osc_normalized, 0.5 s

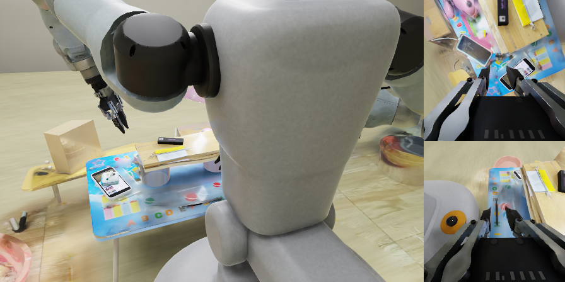R 279 -4 128, 0 76 -65, 100 -1 0, 29. L 543 219 153, -13 -31 -94, -91 42 -1, 34. Camera -473 299 663, 81 -30 -49, -35 -94 0

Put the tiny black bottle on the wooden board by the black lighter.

[0.000, 0.000, 0.000, 0.000, 0.000, 0.000, 0.35, -0.026, -0.037, -0.160, -0.044, 0.032, -0.087, 0.10]
